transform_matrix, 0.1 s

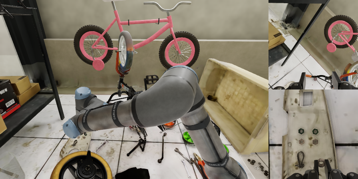R 551 188 89, 17 16 -97, -23 -95 -20, 15. L 444 283 736, 84 4 -55, 38 -76 52, 48. Camera -127 -11 705, 88 -15 -45, -17 -99 0
right matrix: 0.958 -0.230 0.171 0.551 -0.258 -0.952 0.164 0.188 0.125 -0.201 -0.972 0.089; gripper: 0.015
left matrix: 0.397 0.376 0.837 0.444 0.644 -0.764 0.038 0.283 0.654 0.524 -0.546 0.736; gripper: 0.048

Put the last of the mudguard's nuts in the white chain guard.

right matrix: 0.966 -0.192 0.172 0.554 -0.221 -0.960 0.170 0.205 0.133 -0.202 -0.970 0.053; gripper: 0.000
